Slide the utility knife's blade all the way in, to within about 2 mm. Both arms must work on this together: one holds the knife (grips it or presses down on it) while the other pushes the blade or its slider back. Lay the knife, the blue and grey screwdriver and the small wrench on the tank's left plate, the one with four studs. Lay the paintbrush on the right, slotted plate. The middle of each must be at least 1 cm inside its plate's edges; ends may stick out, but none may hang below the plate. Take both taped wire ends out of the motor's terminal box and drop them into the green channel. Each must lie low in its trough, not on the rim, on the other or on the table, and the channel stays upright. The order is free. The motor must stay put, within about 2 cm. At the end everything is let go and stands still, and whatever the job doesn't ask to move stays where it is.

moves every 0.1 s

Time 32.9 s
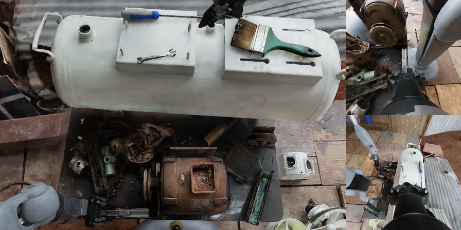C567 R513631360448585504494492600000e599565281 L451751265550587499497501400030e361630215

R508497502498501503500
R503499502
hold
hold
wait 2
L497492500
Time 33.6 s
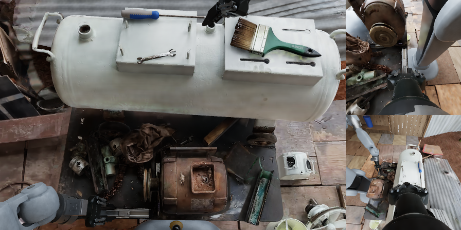C567 R515631360446584503495493600000e600566281 L451751264550587499497500400030e362630214

L494484500
L491469503
L489459502
L487451512501499496490
L488445518501500495490
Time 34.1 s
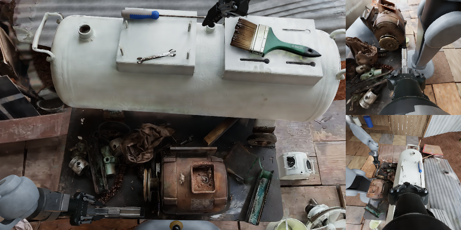C567 R515631360446584503495493600000e600566281 L445732266552585497496499400030e364628199

Re496494497 L486444522502499495490
Re496494497 L488444521502499494490
L488444523502500495490
L487444526502500495490
L490445528502499496490
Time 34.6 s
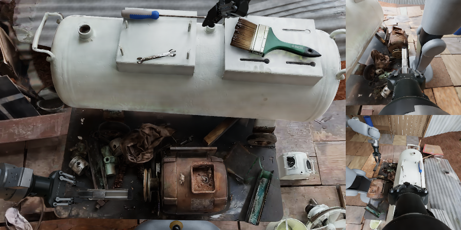C567 R515631360446584503495493600000e599564280 L440703276561580497496499400030e366632195

L493446530501499497490e490491521
L499447532501500497490e487485530
L501450534
L505451535501499499490
L509451538
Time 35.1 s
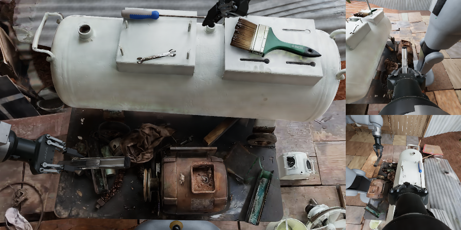C567 R515631360446584503495493600000e599564280 L442676292564577497497500400030e362626212

L511453539
Re497495497 L512454539
Re497495497 L512455540
L513455541
L515458544501500501490
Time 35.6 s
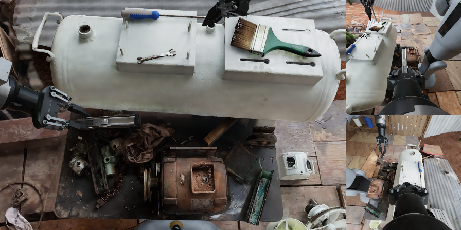C567 R515631360446584503495493600000e598563280 L451654312563577497496500400030e362612237

L516462547
L519468550501499503490
L519473553501499504490
L522480555501500504490
L522487557500499504490e535457548
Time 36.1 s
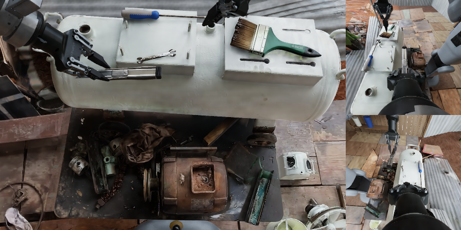C567 R515631360446584503495493600000e598563280 L464642337558581497495500400030e374596264

L523493556500500505490e542456546
L519495558501499507490
R492500501500501501500 L520497558501499506490
R484501503499502502500 L521500556500499506490
R472502504497502504500 L511514543500499504490e541489530
